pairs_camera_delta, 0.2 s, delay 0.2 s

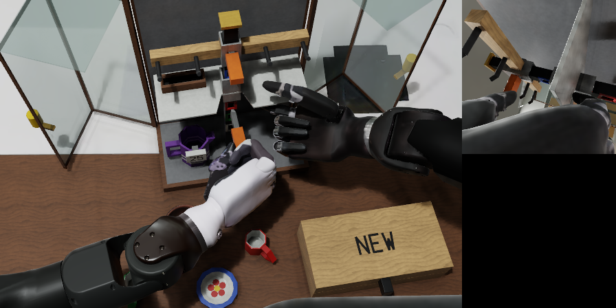R 43 -85 774, -77 -62 -14, -29 16 94, 61, tips -26 81 166, -27 160 171, -36 102 114, -47 103 106, -63 105 95. L 15 -10 813, -14 -73 67, 99 -6 14, 16, tips 15 110 153, 13 153 151, 27 113 100, 43 111 100, 65 111 101. Camera 858, 0 -46 -89

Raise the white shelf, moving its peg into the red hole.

R: position x=+0 y=+0 z=+0 grip=+5 thumb thumb_x=+0 thumb_y=+0 thumb_z=+0 index index_x=+0 index_y=+0 index_z=+0 | L: position x=-2 y=+0 z=+0 rotation rx=+0.0 ry=+0.2 rz=+0.2 grip=-16 index index_x=+0 index_y=+0 index_z=+0 middle middle_x=+0 middle_y=+0 middle_z=+0
